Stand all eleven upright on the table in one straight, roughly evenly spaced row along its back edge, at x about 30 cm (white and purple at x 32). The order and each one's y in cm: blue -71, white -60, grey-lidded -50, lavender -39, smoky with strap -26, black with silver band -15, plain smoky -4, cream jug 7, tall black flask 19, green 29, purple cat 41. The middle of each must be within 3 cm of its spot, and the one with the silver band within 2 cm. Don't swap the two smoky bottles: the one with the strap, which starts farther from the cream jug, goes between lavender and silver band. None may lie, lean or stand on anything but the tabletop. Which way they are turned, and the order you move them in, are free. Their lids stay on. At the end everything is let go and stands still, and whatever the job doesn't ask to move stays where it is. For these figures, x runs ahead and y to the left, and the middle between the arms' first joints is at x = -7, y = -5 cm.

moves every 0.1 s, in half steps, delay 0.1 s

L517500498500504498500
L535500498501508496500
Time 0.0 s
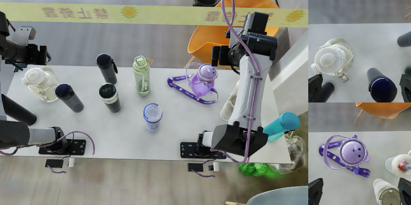C565 R570654363504588547600499493090 L389654366504588547600498497090

L563500494503516497500
L580500490503518497500
L578496489504516499500
L576492491506514499500
L576494493504514499500
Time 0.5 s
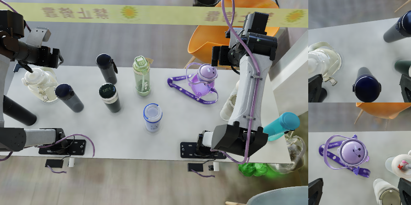C565 R570654363504588547600499493090 L405654365512588546598496481090

L579496494504514499500
L554496498504506499500
L553494500507506497500
L561494504509510498500
L582492502509516496500
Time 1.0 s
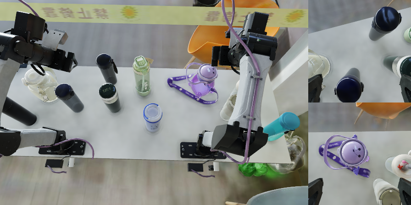C565 R570654363504588547600499493090 L419653363518587545595497469090

L560494506509510496500
L559494510509510496500
L567494511511512496500
L586494510512520494500
L565494511510514494500
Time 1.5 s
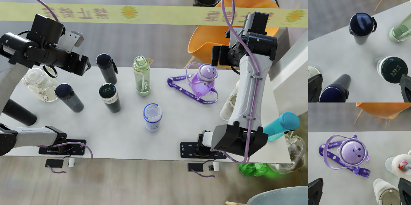C565 R570654363504588547600499493090 L432653361525586545590496457090

L562492514512512492500
L571492512512514492500
L592494509512522492500
L572496510510514494500
L571494514510514492500
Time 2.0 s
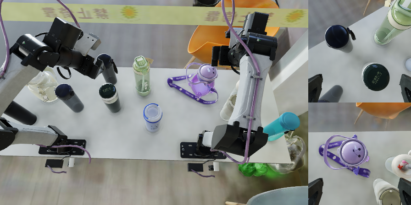C565 R570654363504588547600499493090 L446653360533584543583496444090

L575490511512514491500
L592490509512520491500
L573488511510514490500
L570492516510514490500
L570490518513514489500
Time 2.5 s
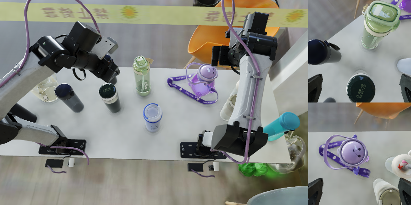C565 R570654363504588547600499493090 L459656359539583541576496435090

L576492516513518489500
L566494515510516490500
L551498520509512490500
L543500520509510490500
L539504519509510490500
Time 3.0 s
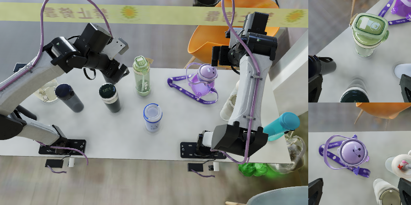C565 R570654363504588547600499493090 L468657362544580541571497429090

L535510516506508493500
L532514513503508495500
L528510511503508495500
L524510510503506495500
L524510510503506495500
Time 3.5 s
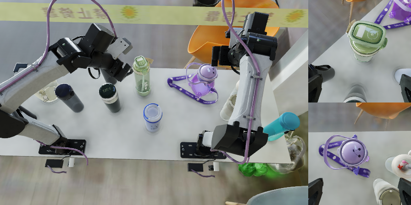C565 R570654363504588547600499493090 L471660364546579541569497427090

L524514512501504496500
L522512511
L519508508
L517502506503504495500
L516500504503504495500
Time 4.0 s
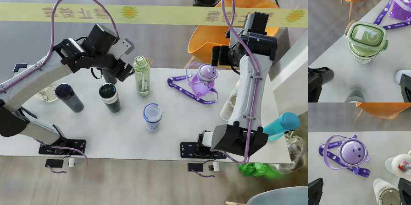C565 R570654363504588547600499493090 L473661365546579540569497427090

L514500503503504495500
L512498503
L508498502
L506498499
hold
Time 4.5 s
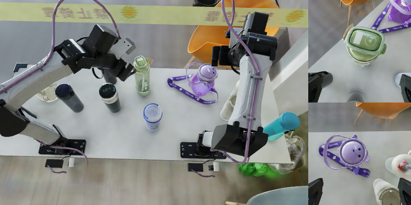C565 R570654363504588547600499493090 L474661365549577541567496426090

hold
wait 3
L507504497500484502500
L513506495498468502500
L519508496500456502500
L515504506500446500500
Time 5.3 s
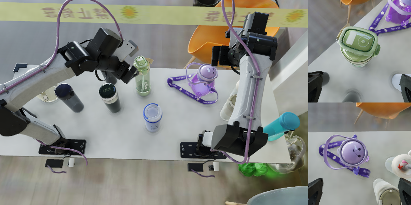C565 R570654363504588547600499493090 L478663363547578542570496429090

L507496514502440498500
L502490517504440499500
L498492516504440499500
L497496514504442501500
L493500513504444501500
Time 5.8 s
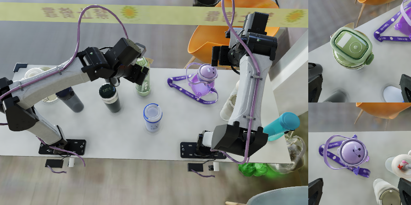C565 R570654363504588547600499493090 L484665362534578552586496450090

L491500512503448503500
L489498512503452503500
L487498513503458503500
L485518529503468503500
L485540548503478505500
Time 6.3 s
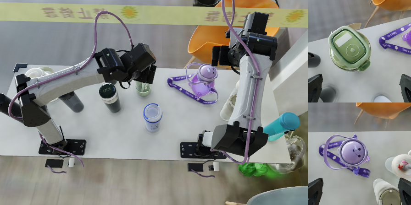C565 R570654363504588547600499493090 L487666362522578559596495471090

L485538546505484505500
L487546555505488505500
L493550558505490503500
L497546557505492503500
L498544553505494503500
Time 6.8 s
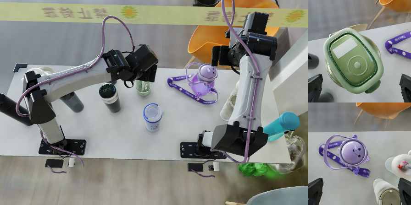C565 R570654363504588547600499493090 L487675369518578560597496477090

L499530541503496503500
L495520532
L493512523
L492510517
L491510514
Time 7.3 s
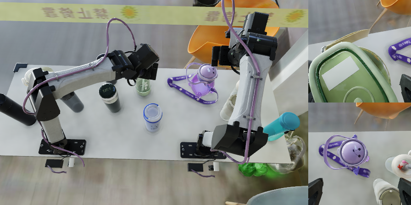C565 R570654363504588547600499493090 L489680374518577561597496478090

L489510512
L489510512501496504460
L489512512501496504460
L490510508499496504460
L490510508499498504460
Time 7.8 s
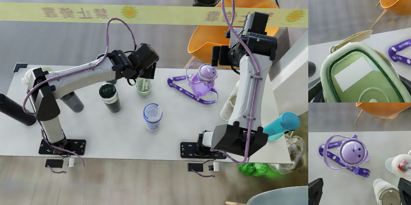C565 R570654363504588547600499493090 L489680374518577561597495478074

L490510506499498504460
L491490502
L491472494
L491450494
L489430493
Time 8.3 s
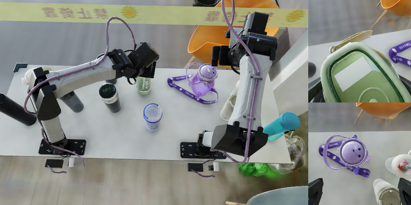C565 R570654363504588547600499493090 L488679375517577561598496478074

L491432494
L495438497505498497490
L497452497505498495490
L498456498508498494490
L502454500508498492490
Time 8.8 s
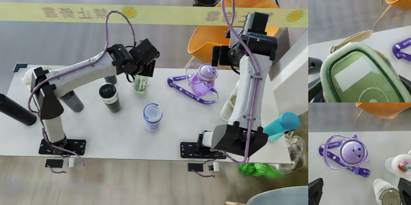C565 R570654363504588547600499493090 L487677374513580558598500479074

L505452503509498490490
L505454503508498492490
L504460501508498492490
L500474500505498495490
L496484499
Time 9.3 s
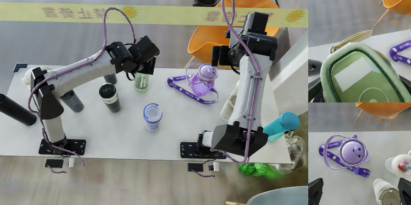C565 R570654363504588547600499493090 L487673375514579560598499479074

L497484497
L498486498
L498486498
L500492498
hold
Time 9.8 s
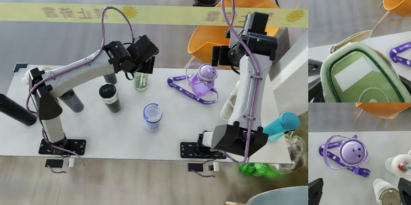C565 R570654363504588547600499493090 L487671375514578561598498480074

hold
L502504500
L502504500
L502504498
L502504498
L502504500
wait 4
L500482500
L498460500
L491422496500504500490
L483402494500506502490
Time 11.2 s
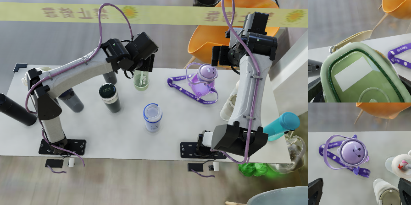C565 R570654363504588547600499493090 L487665375516576562598496480074

L464398486496512507490
L451406481493516513490
L432426474488524518490
L418438473485530521490
L403456467485538521490
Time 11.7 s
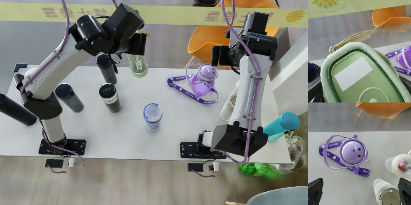C565 R570654363504588547600499493090 L480636373525571565596491473074

L395460457487548520490
L400474454488548516490
L410472455491546510490
L423480460492544506490
L461498473491536504490
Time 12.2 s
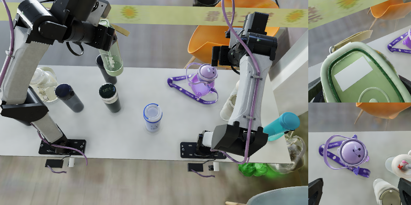C565 R570654363504588547600499493090 L458624368532575558589497455074

L463512481491530504490
L456516486489526504490
L437512490492524500490
L455500490497520497490
L459508491497516497490
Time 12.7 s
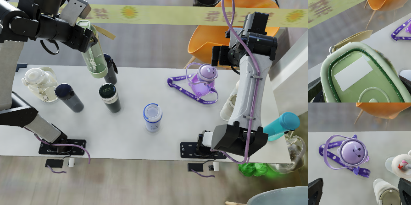C565 R570654363504588547600499493090 L443624366534577553585499447074

L459518499495512495490
L444530512493506494490
L464520514497504495490
L473518520504502493490
L473524527504498491490
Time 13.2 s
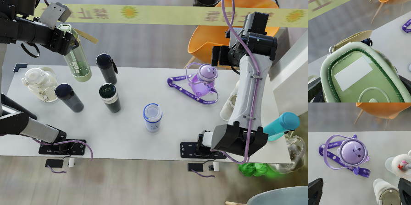C565 R570654363504588547600499493090 L429627365531580552586499450074

L455536537502488490490
L470522534504492491490
L475522539506490491490
L471526545509488490490
L454538549507480489490
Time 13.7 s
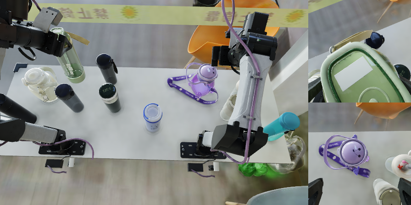C565 R570654363504588547600499493090 L419634368525580554591499459074

L468524540506486491490
L471522545508486492490
L466526552510484492490
L450540556508476492490
L447546562508470494490
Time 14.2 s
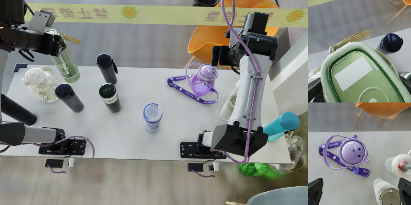C565 R570654363504588547600499493090 L409642373517580557596499473074

L450544566508470494490
L454542567510470492490
L456552566510470492490
L461568563508472494490
L466570558508476494490
